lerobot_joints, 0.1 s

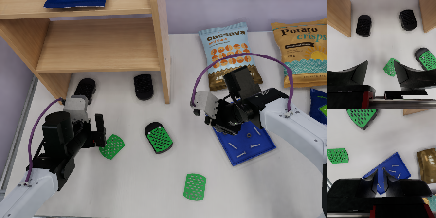R joints 25 100 67 -34 -23 -48, 324 -106 84, 18 50 -85, 97 -22 7, 17. L joints -3 67 26 5 0 0, 316 290 84, 81 -3 -59, -5 -100 -1, 83. Camera -14 -12 852, 46 9 -88, 4 -100 -8
{"right_j1.pos": 25.3, "right_j2.pos": 99.7, "right_j3.pos": 67.3, "right_j4.pos": -34.1, "right_j5.pos": -22.7, "right_j6.pos": -48.5, "right_grip.pos": 19, "left_j1.pos": -3.2, "left_j2.pos": 67.2, "left_j3.pos": 25.5, "left_j4.pos": 5.3, "left_j5.pos": -0.4, "left_j6.pos": 0.2, "left_grip.pos": 95}

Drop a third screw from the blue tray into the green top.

{"right_j1.pos": 23.9, "right_j2.pos": 103.7, "right_j3.pos": 71.1, "right_j4.pos": -48.9, "right_j5.pos": -14.3, "right_j6.pos": -61.6, "right_grip.pos": 18, "left_j1.pos": -3.2, "left_j2.pos": 67.2, "left_j3.pos": 25.5, "left_j4.pos": 5.3, "left_j5.pos": -0.4, "left_j6.pos": 0.2, "left_grip.pos": 95}
